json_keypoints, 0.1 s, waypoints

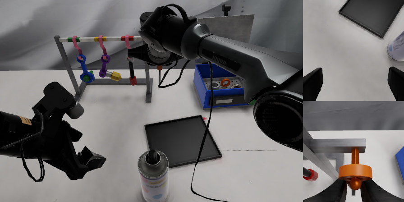R 535 -16 161, 67 -1 -74, -5 -100 -3, 16. L 252 142 137, 41 -40 -82, -70 -71 0, 83. Camera 16 -12 480, 73 4 -68, 1 -100 -5
{"right": {"points": [454.8, -14.4, 250.0, 536.3, 1.9, 161.7, 534.6, -33.7, 160.7]}, "left": {"points": [203.2, 190.1, 235.5, 216.1, 104.6, 137.5, 288.5, 178.6, 137.2]}}

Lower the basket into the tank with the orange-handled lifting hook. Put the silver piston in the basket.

{"right": {"points": [461.0, -14.3, 248.5, 542.6, -6.7, 160.4, 541.5, -26.7, 159.9]}, "left": {"points": [202.5, 189.4, 235.7, 215.8, 104.1, 137.4, 288.7, 178.9, 137.7]}}
